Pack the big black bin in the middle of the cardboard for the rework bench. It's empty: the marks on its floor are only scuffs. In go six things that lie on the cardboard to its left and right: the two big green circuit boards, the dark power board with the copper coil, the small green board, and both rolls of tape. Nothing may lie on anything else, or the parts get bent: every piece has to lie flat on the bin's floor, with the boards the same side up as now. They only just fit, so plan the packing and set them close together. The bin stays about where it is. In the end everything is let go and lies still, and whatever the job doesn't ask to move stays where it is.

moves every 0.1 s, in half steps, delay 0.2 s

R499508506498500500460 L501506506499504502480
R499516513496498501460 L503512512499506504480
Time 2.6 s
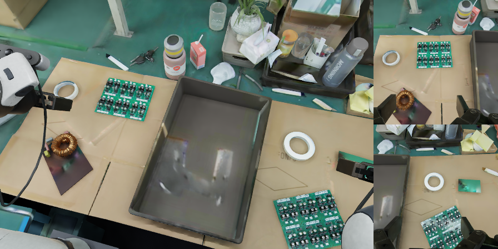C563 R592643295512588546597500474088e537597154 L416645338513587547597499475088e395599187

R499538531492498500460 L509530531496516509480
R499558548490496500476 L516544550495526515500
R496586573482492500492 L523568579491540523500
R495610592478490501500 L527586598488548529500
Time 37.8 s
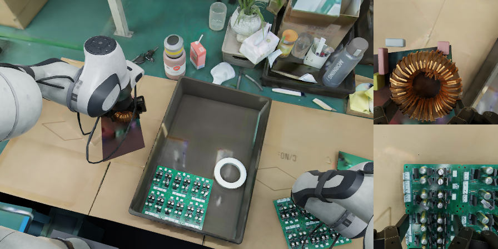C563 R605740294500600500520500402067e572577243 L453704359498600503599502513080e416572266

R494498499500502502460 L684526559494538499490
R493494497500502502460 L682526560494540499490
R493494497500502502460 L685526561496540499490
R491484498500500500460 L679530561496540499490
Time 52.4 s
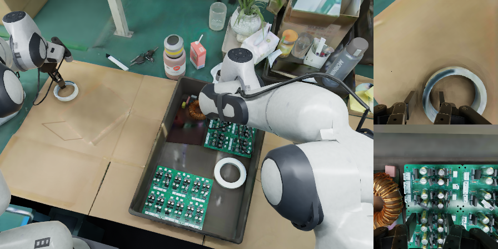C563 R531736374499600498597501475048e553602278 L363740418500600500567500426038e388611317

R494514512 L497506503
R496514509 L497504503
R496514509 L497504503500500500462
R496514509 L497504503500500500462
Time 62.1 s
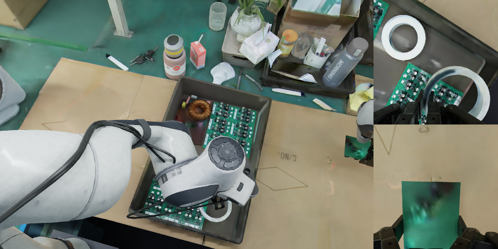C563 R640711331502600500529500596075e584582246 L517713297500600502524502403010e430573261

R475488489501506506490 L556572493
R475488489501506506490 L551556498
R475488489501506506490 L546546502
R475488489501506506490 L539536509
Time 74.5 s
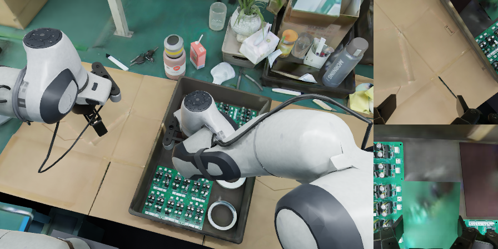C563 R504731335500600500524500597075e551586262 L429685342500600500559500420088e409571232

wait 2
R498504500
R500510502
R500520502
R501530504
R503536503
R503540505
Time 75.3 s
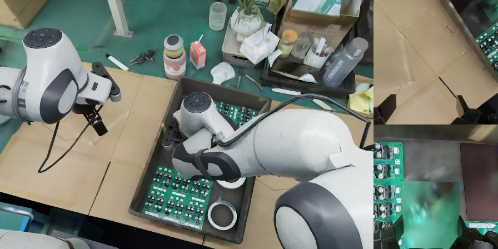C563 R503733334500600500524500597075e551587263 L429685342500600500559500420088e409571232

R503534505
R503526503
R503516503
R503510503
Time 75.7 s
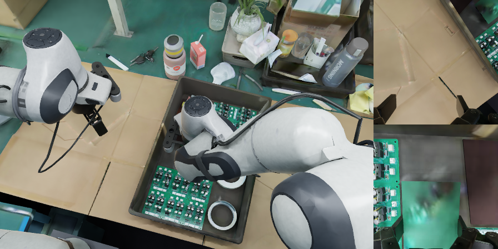C563 R503738335500600499524501597075e551590266 L429685342500600500559500420088e409571232

R505506503
R505506503
R505506503
R505506503
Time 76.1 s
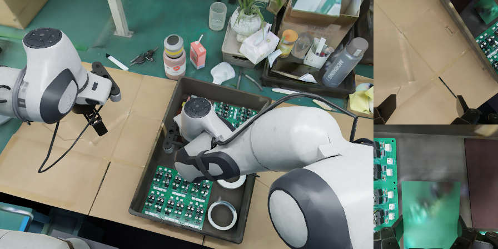C563 R503740335500600499524501597075e551591267 L429685342500600500559500420088e409571232

R505504503
R504502501
R504502501502502500514
R504500501502502500510
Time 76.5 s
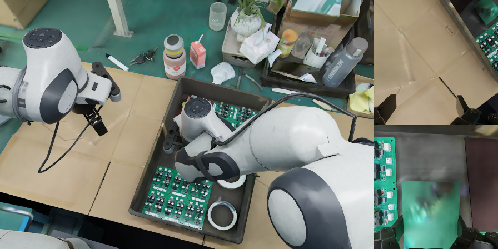C563 R503740335500600499524501597075e551591268 L429685342500600500559500420088e409571232

R506502501502500500510
R506502501500500498506
R508492498
R508482498
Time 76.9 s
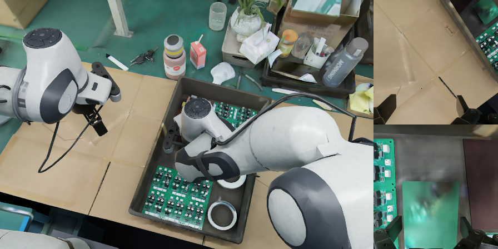C563 R503740335499600500525500597085e551591268 L429685342500600500559500420088e409571232

R507464496
R508446492
R510414489
R513386485
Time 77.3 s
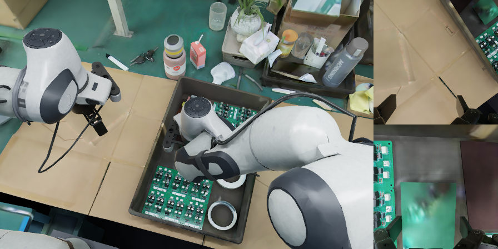C563 R502739336499600501524499597085e551590266 L429685342500600500559500420088e409571232

R515350484
R518326479
R541326466498506499500
R563336452498512499500
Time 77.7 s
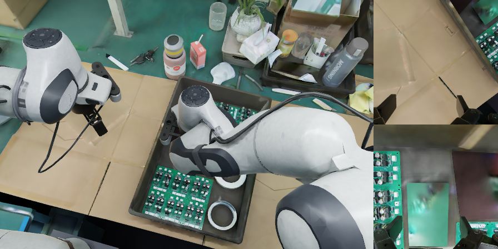C563 R501725338500600501525499597085e551585260 L429685342500600500559500420088e409571232

R603372431498522500500
R637406410498532500500
R660436395498538500500
R671452388498542499500
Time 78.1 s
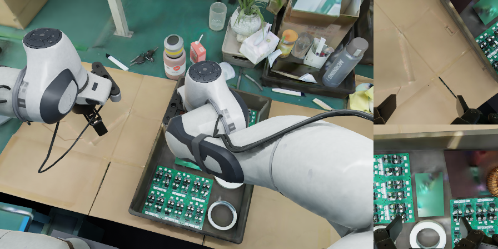C563 R510701335500600501535499594085e550575240 L429685342500600500559500420088e409571232

R669454389498542500500
R663454390498544500500
R653452392500542502500
R648454394501542504500
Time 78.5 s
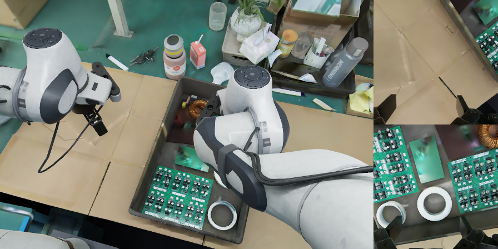C563 R535694324502600500555500584085e549570221 L429685342500600500559500420088e409571232

R629458402501538506500
R612462408501534506500
R587470422501528506500
R566476433501522506500
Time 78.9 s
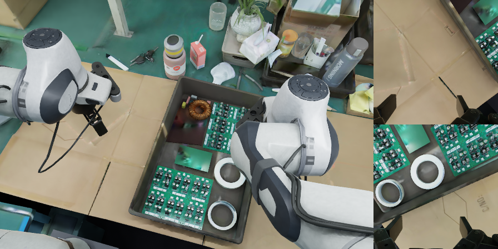C563 R557688313503600499571499571085e547570207 L429685342500600500559500420088e409571232

R543484445502516508500
R528490454502510508500
R512494464501506506500
R501496469501502506500
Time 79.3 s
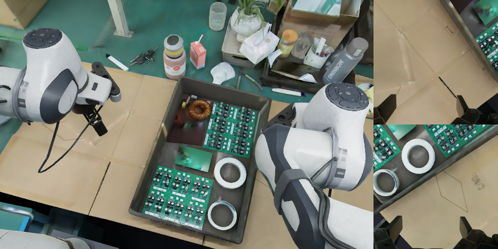C563 R566685308503600499578498563085e545571200 L429685342500600500559500420088e409571232

R496498472501500506500
R496498472501500506500
R494498473501500506500
R494498475501500506500
R494498475501500506500
R494498475501500506500
R494498475501500506500
R494498475501500506500
R496496476501500506500
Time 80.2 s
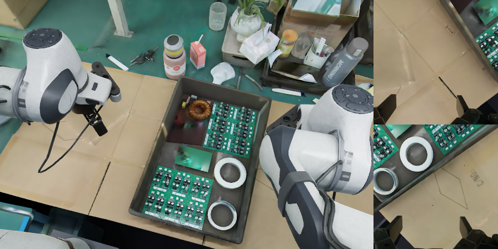C563 R567685307503600499579499562085e545571199 L429685342500600500559500420088e409571232

R498496482
R500496490
R499498496
hold
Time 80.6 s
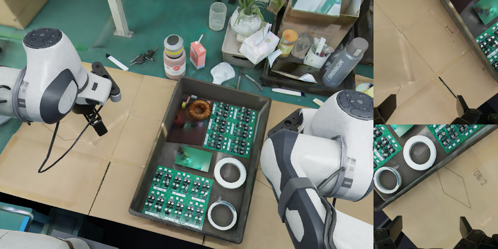C563 R567685304501600500579499562085e544572196 L429685342500600500559500420088e409571232

hold
hold
hold
hold
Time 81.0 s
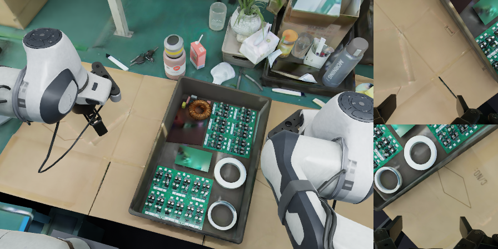C563 R566684304500600500579500562085e543572195 L429685342500600500559500420088e409571232

hold
hold
hold
hold
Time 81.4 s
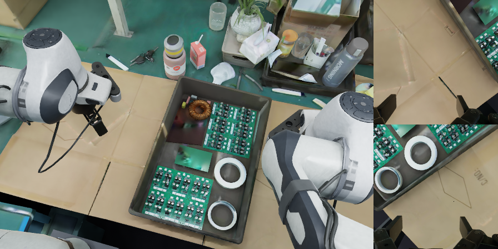C563 R566684304500600500579500562085e543572195 L429685342500600500559500420088e409571232

hold
hold
hold
hold
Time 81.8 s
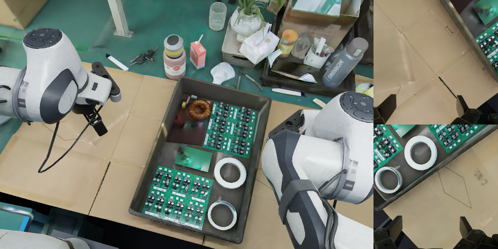C563 R566684304500600500579500562085e543572195 L429685342500600500559500420088e409571232

hold
hold
hold
hold
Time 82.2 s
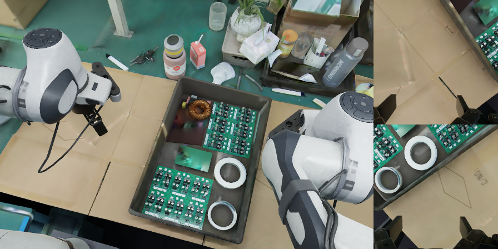C563 R566684304500600500579500562085e543572195 L429685342500600500559500420088e409571232

hold
hold
hold
hold
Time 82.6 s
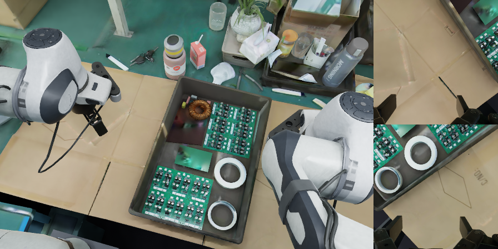C563 R566684304500600500579500562085e543572195 L429685342500600500559500420088e409571232

done
